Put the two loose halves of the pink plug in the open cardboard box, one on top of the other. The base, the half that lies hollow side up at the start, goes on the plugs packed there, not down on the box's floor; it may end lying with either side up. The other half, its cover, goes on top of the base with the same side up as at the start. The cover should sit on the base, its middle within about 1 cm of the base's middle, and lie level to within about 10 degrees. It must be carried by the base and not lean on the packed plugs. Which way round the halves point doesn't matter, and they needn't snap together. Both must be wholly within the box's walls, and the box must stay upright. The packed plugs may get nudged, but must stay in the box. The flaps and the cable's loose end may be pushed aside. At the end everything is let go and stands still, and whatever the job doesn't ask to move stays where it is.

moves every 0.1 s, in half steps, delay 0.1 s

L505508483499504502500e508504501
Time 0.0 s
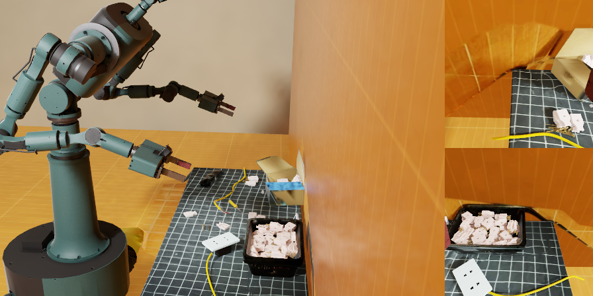C520 R474641593593535490490499401086e333622608 L511655801592537491490499400086e373637814

R500498496 L512528434495514507500e528516501
R500498496 L522546368491528511500e556528499
L522556310491542516500e582536499
L505556271497554518500e604538499
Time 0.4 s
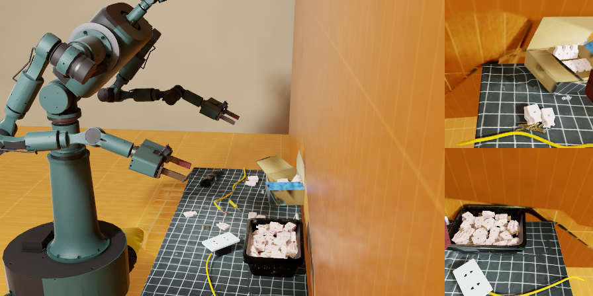C520 R474641593593535490490499401086e333622608 L515666767583545466465492407086e387643814

L478556249503566519500e617534498
L450552259511572515500e624526497
L422550289517572511500e621514495
L410552334525566508500e613506494
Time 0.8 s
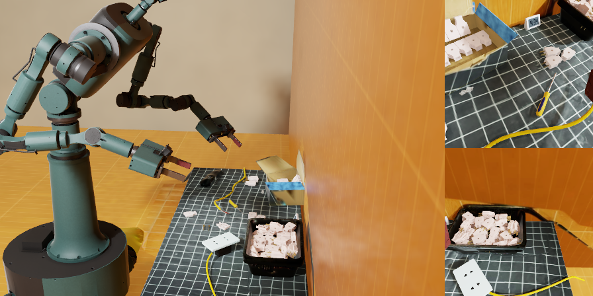C520 R474641593593535490490499401086e333622608 L502678719550558436424494436086e410647813

L414552387526556504500e597498494
L433544431523544503500e572494497
L459526468514526502500e542496498
L485508489504508500500e513498499
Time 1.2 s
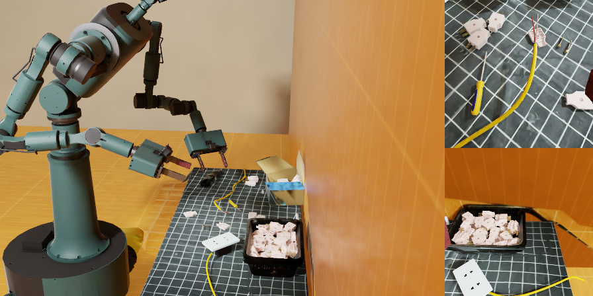C520 R474641593593535490490499401086e333622608 L490686705531568433409500458086e424647813

L496502498
hold
L496502500
L496502500
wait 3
R507508514502498501500e507506499
R526534552509490504500e526524494
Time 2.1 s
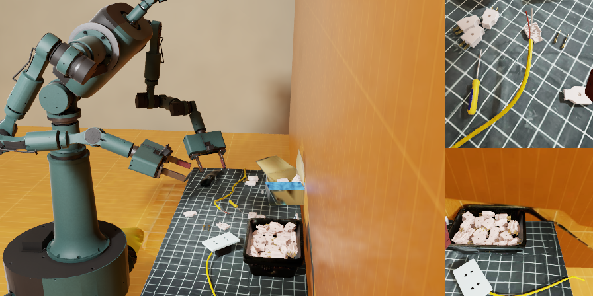C520 R475643596593536492491501400086e337626607 L490686706531568434409501458086e425647813

R550564600516480509500e553544487
R565584648521470513500e579558482
R571598687519460517500e602564477
R564608708512452522500e623564475
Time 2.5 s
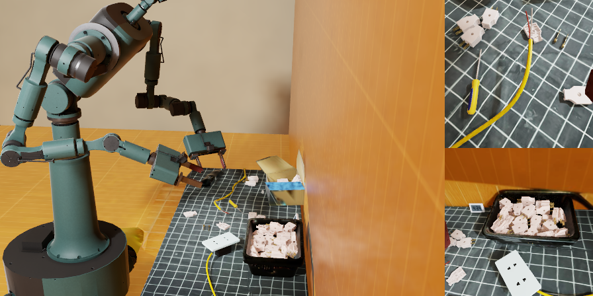C520 R488663631586546520515515402086e354635604 L490687706531568434409501458086e425647813

R549614708505448526500e641556473
R527622686493448527500e648542472
R516628647482452529500e654528472
R506632596473458530500e649512474
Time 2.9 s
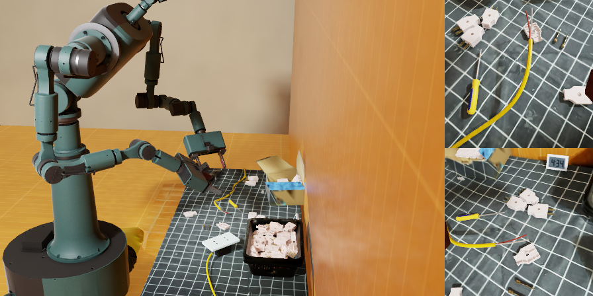C520 R492691667561566544546515413086e384643598 L490687706531568434409501458086e425647813

R512622539465464527500e641498478
R516608493464474524500e625488480
R520584467467484517500e599482484
R521556459474490511500e572484488
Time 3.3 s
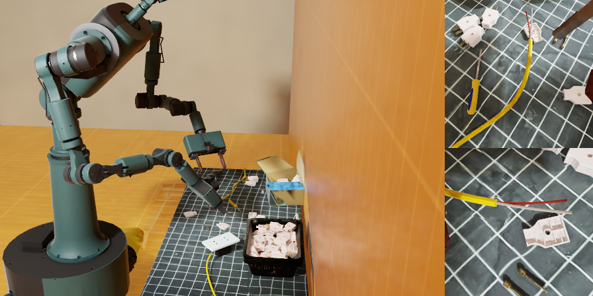C520 R495713665542584534560503420086e406642594 L490687706531568434409501458086e425647813

R513530473484494507500e542488493
R506510490495498502500e516496498
hold
hold
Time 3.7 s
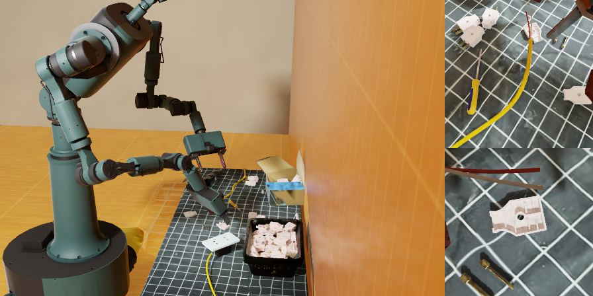C520 R497715662540587531561500421086e412641593 L490687706531568434409501458086e425647813

hold
hold
R505508504500498500476
R508518512500494500476
R509516510500496500489e534486490
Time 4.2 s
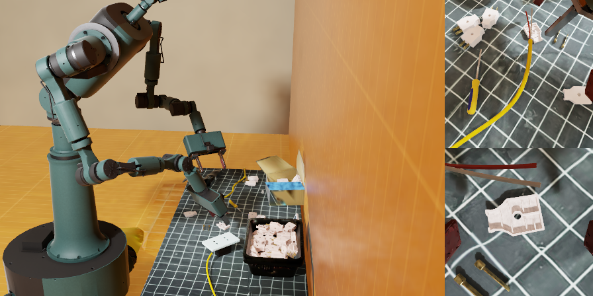C520 R497717663539587531562500422065e414640593 L490687706531568434409501458086e425647813

R509514510500496500500e540482486
R509520510498492499500
R508516507
R505514504
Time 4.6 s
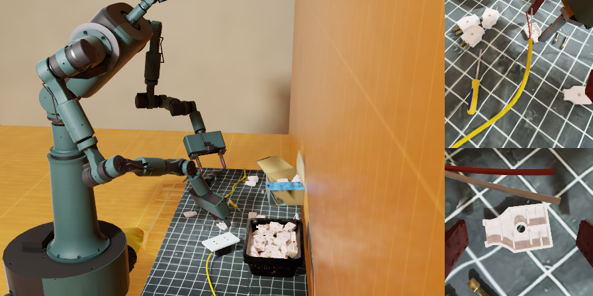C520 R499721664538587532565500424063e420638593 L490687706531568434409501458086e425647813

R503516503e522490494
R501512503e522488489
R502506496
R500504500
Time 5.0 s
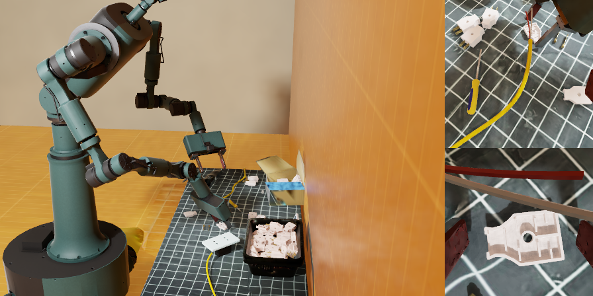C520 R499723666538587532566500425063e423637593 L490687706531568434409501458086e425647813

R499504502
hold
R500502500
R500502500502500501471
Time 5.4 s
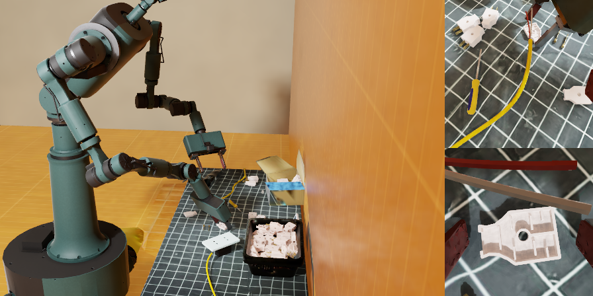C520 R499724665538587532565500424056e423637593 L490687706531568434409501458086e425647813

R500502500502500501471
R498490499500500500486
R497476501500500500490
R475454507500500500490
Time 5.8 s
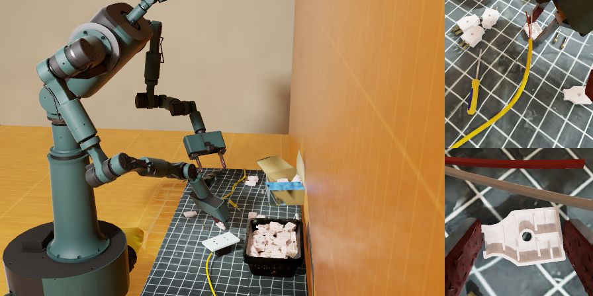C520 R498720666537587533566500424046e421637591 L490687706531568434409501458086e425647813

R453436513500500500490
R472460510
R492494503
hold
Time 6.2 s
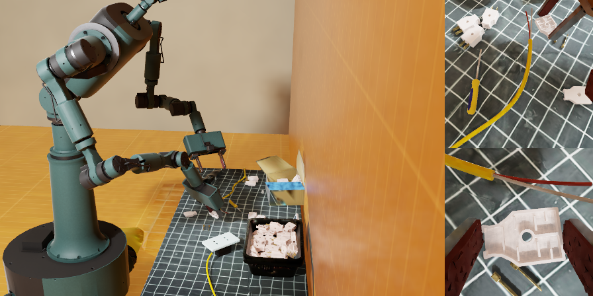C520 R493714668537587533566500425046e419637589 L490687706531568434409501458086e425647813

hold
hold
R498500504500504500490e495504507
R491504516500510500490e483514525
R483508530500518500490e466522547
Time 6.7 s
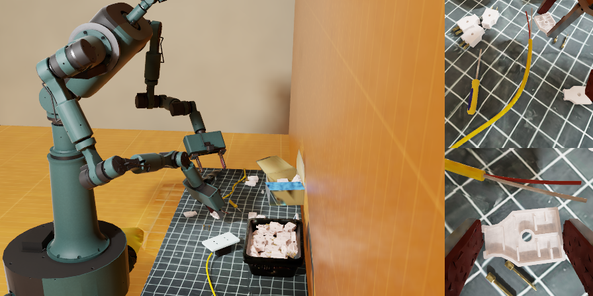C520 R493714668539587531563500422046e416639592 L490687706531568434409501458086e425647813

R476508538500524500490e452528565
R468508541500528500490e442526573
R466506536500532500490e439520575
R464504531500530500490e441514569
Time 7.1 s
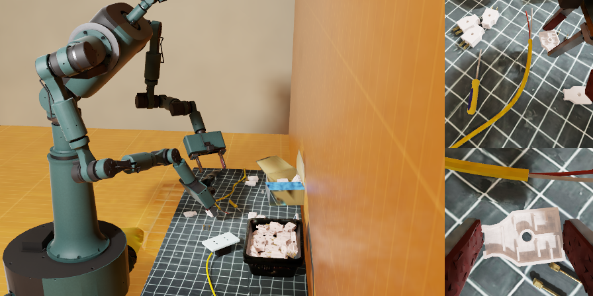C520 R487716676545587522545499411046e407643604 L490687706531568434409501458086e425647813

R470502520500524500490e451508556
R480502511499516502490e470504535
R493498506e490500513
hold
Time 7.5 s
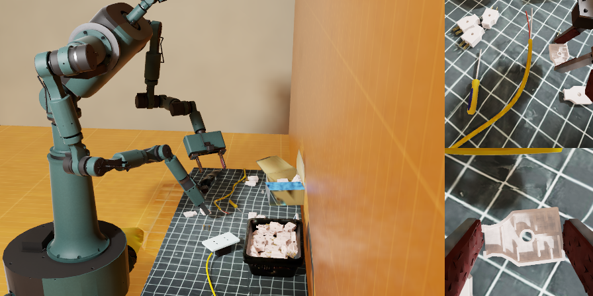C520 R483716679547587516533500406046e399645613 L490687706531568434409501458086e425647813

hold
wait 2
R500512500
R500524500
R499526502
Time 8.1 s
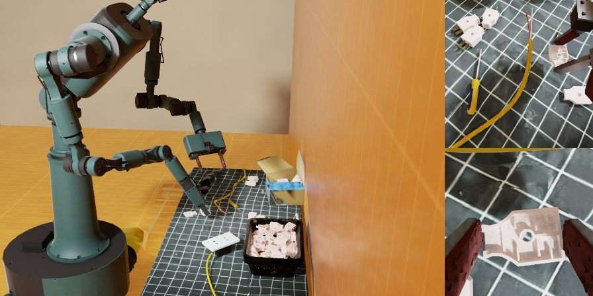C520 R483719679547587516533500405046e399645614 L490687706531568434409501458086e425647813

R500522500
R500520500
R500514500
R500510500e490500509
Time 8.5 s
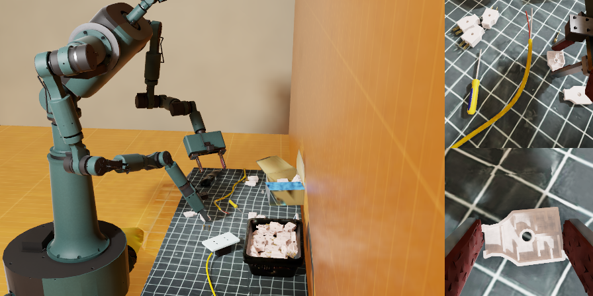C520 R483723679547587516532500405046e399645615 L490687706531568434409501458086e425647813

R500506500501500498515e487500510
R499502502502500501515
R500488500500500500506
R502472501
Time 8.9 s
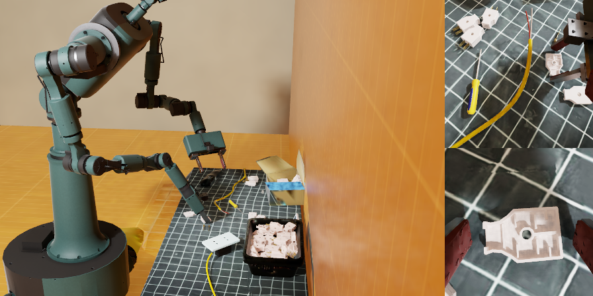C520 R483723679547587516532500405060e397645615 L490687706531568434409500458086e425647813

R487446495
R471424490
R481452494
R494490498
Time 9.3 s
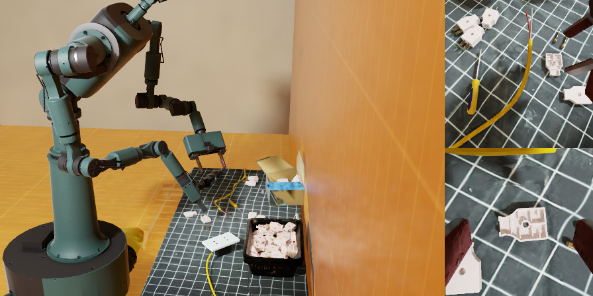C520 R480710679548586517533500405060e395645614 L490687706531568434409500458086e425647813

R500502500
hold
hold
hold
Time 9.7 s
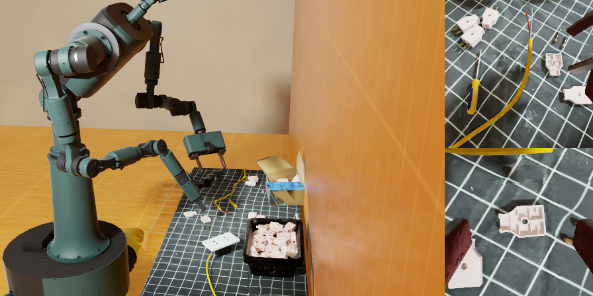C520 R479711678547587516533500405060e393645611 L490687706531568434409500458086e425647813

R495500485e494500489
R486496449504502502500e473500461
R476488406506504502500e449498429
R470476369506504500500e429488404
R466456350504502495500e419476391
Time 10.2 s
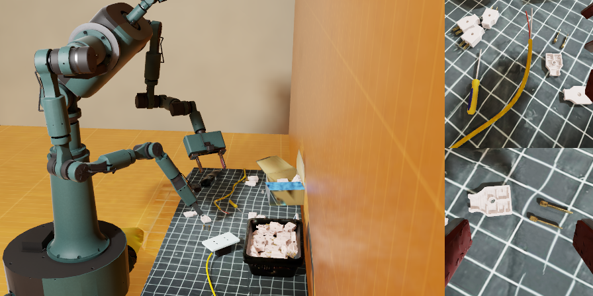C520 R475708660547586519531503405060e384643599 L490687706531568434409500458086e425647813

R469438349499500491500e422464390
R473428370497498490500e432458403
R480432401497496490500e447458424
R488454439499498493500e467472454
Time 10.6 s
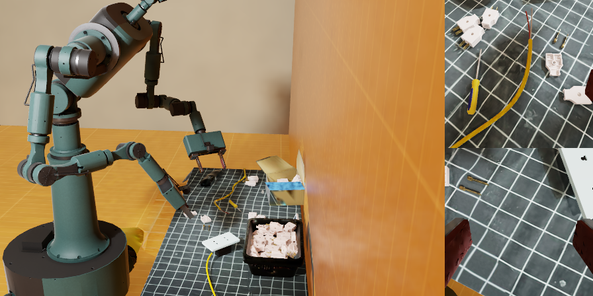C520 R470692631554582519532500405060e370637580 L490687706531568434409500458086e425647813

R495484476e490488483
R500498496
hold
hold
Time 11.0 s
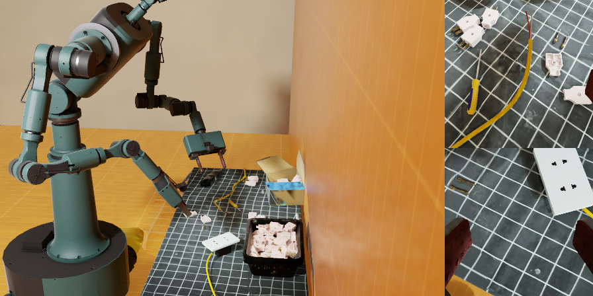C520 R469691629554582519532500405060e368634577 L490687706531568434409500458086e425647812

hold
L500508494e502500494
L501528477502498501500e497502475
L498554458504496502500e492504451
L488570439504496502500e487504432
L477574424506498502500e485502420
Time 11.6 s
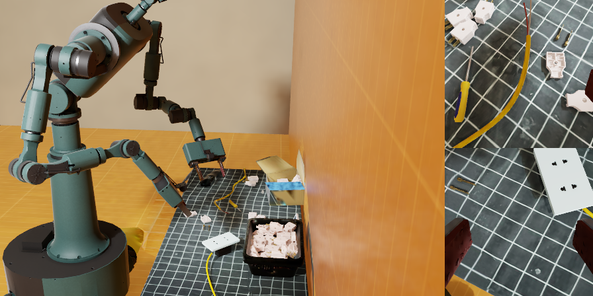C520 R469691629554582519532500405060e368634577 L489698698532570436410501456086e424647803

L467574417506502502500e485496414
L459564416504504502500e486492419
L454552423503504503500e488490428
L460534440501504503500e492490445
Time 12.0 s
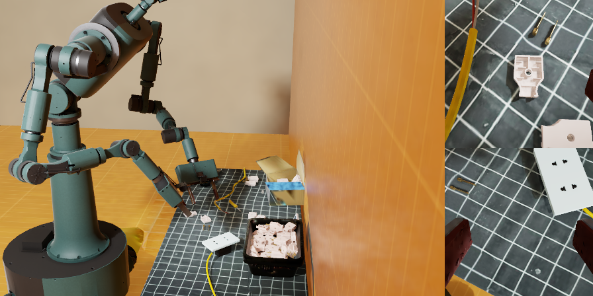C520 R469691629554582519532500405060e368634577 L481712681529573438409501458086e421646788

L473518461e495492465
L492504484e497496486
hold
hold
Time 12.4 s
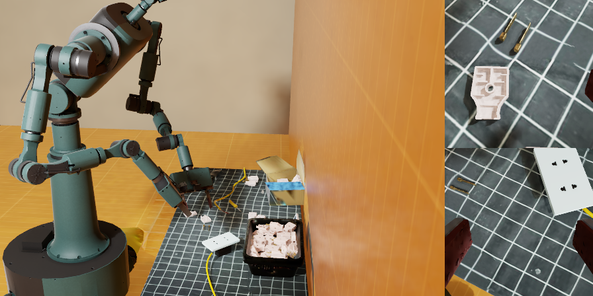C520 R469691629554582519532500405060e368634577 L477714676528573438409500459086e420645782

hold
hold
L509508499500502500461
L518518499500502500461
L520516498500500500476
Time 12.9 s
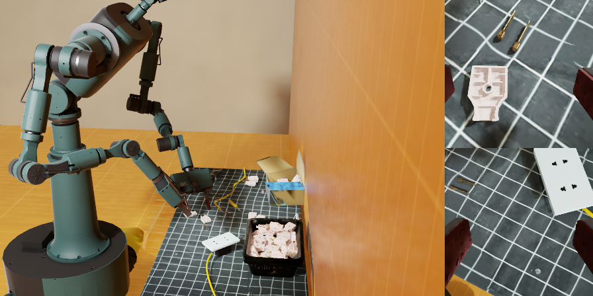C520 R469691629554582519532500405060e368634577 L479717676527573438408500460053e421645781

L519514497500498500494e498494478
L520516498e499492476
L519514497
L508516497
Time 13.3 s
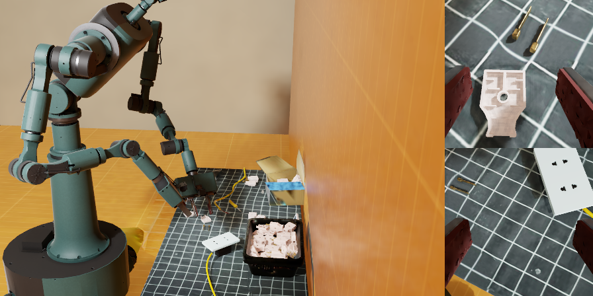C520 R469691629554582519532500405060e368634577 L482720675528573438409500459048e423644778

L507520499
L504514500
L503504499
L500504500
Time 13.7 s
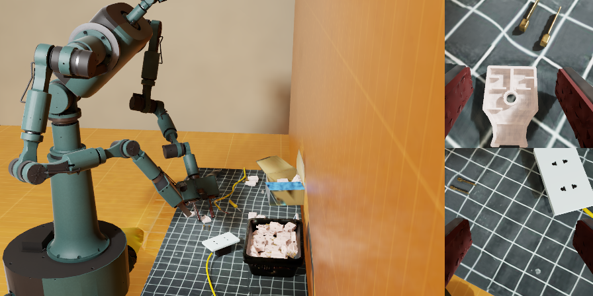C520 R469691629554582519532500405060e368634577 L483723675528573438409500459048e425643777

hold
L500502500
L500502500
L500502500500500500473
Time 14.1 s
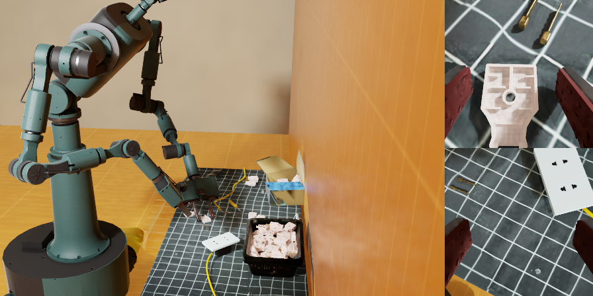C520 R469691629554582519532500405060e368634577 L483724675528573438409500459048e425643777

L500502500500500500473
L500484500500500500487
L503468499500500500492
L500438500500500500492
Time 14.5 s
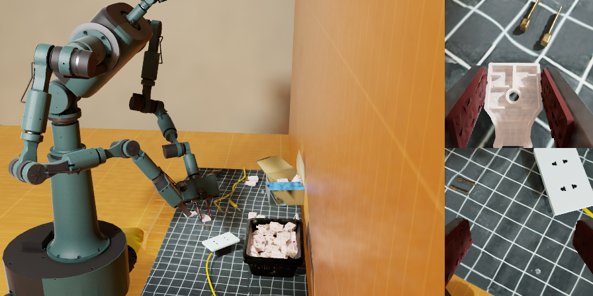C520 R469691629554582519532500405060e368634577 L484718675528573438409500459030e424643778

L498408499500500500492
L508404512e480506511
L522402520e489504506
L531402524
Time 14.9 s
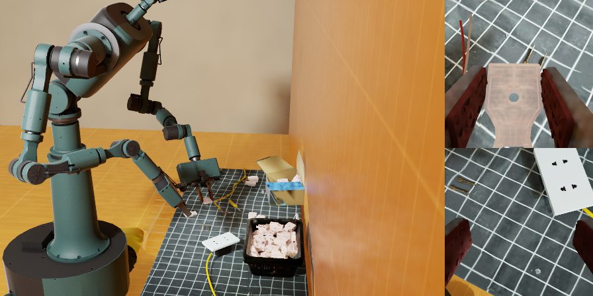C520 R469691629554582519532500405060e368634577 L486699676528573438409500459030e423644780

L536406528
L522448515
L506488502e496498494
Le490500492
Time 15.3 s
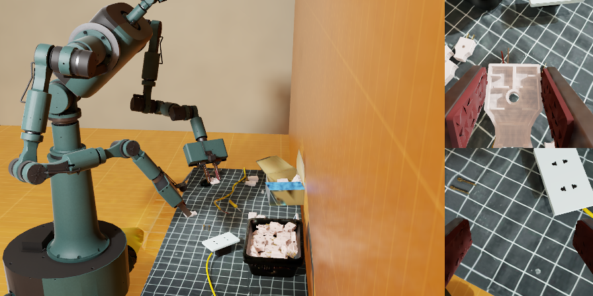C520 R469691629554582519532500405060e368634577 L490687680528573438409500459030e425644782

hold
hold
hold
L520504510501494498490e503500499
L573512534503478499490e513496495
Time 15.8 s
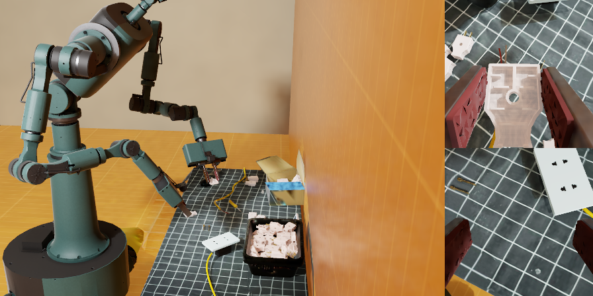C520 R469691629554582519532500405060e368634577 L494688682531574440411501455030e425644780

L630518568504458500490e523490486
L669520599503444497490e529488482
L678518620502436496490e534484479
L666518633501434498490e535482478
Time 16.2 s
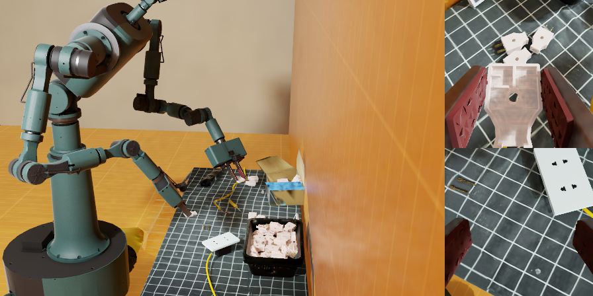C520 R469691629554582519532500405060e368634577 L529693705554574460438502421030e431641777

L640514629499440497490e534480475
L605512612496450498490e526482478
L570508583496464500490e520484482
L539506548497480501490e513490488
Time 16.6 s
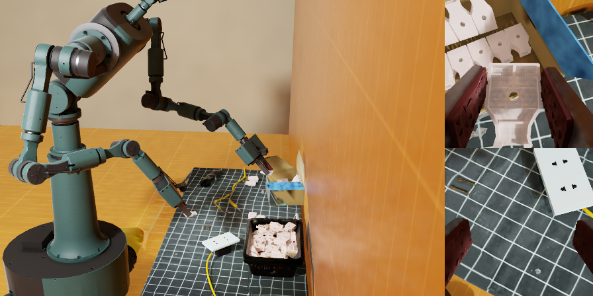C520 R469691629554582519532500405060e368634577 L548696725564573478467501406030e435638774

L515502517500492500490e506496496
hold
hold
hold
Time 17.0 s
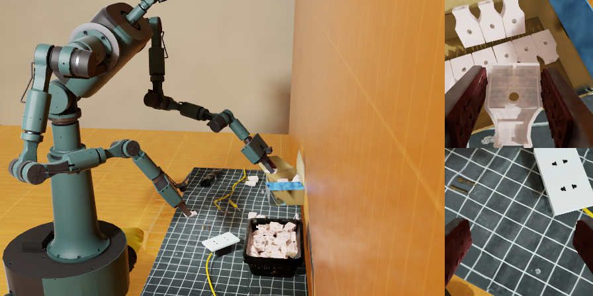C520 R469691629554582519532500405060e368634577 L550696727565573480470501405030e437637773

hold
L508508497500502500490
L516516493500506500490
L520516493500506500490
L521516496500506500490
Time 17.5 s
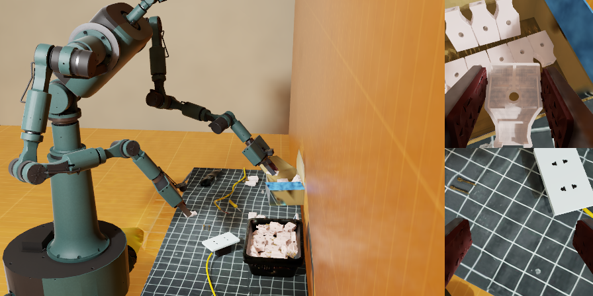C520 R469691629554582519532500405060e368634577 L553699725564573477466500406030e442636774

L522516494500506500490
L522516494500506500490
L515512495
L514510497501504498490
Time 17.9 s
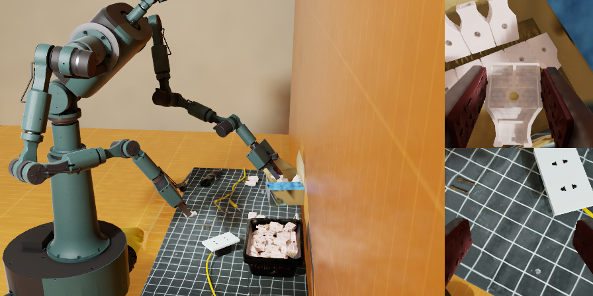C520 R469691629554582519532500405060e368634577 L557702724563573475462501407030e448634775

L518516494501506498490
L521518496500504500490
L521516496500504500490
L522514494498506499490
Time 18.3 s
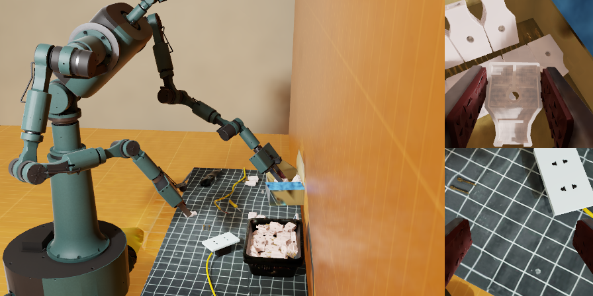C520 R469691629554582519532500405060e368634577 L561707723562573472458501409030e454630775

L520516493498506499490
L514520497
L507522499
L504514500
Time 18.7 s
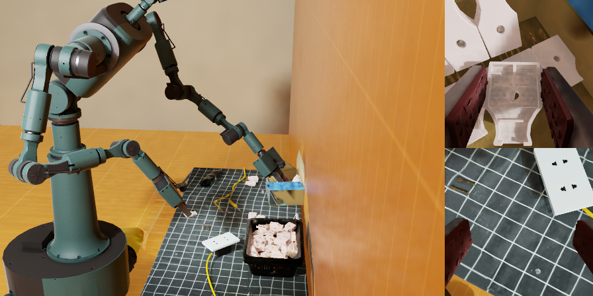C520 R469691629554582519532500405060e368634577 L563712723562573471457500410030e460626775

L503506499
L501506498
L503504499502500501514
L502500501502500501514
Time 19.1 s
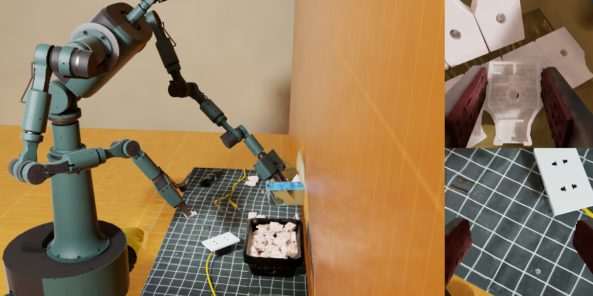C520 R469691629554582519532500405060e368634577 L563713723562573471457500410037e462624775

L500484500500502500506e484520513
L498474499e473532517
L476450501497498501505
L456426506500498500505
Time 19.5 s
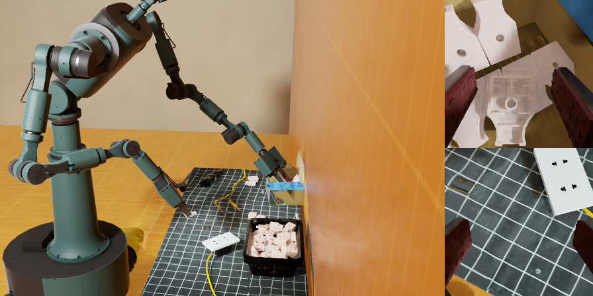C520 R469691629554582519532500405060e368634577 L563704723563573471457502410046e457629777

L448420505499498502508
L446426504499500502506
L450422506500500500507
L450422506499500502506
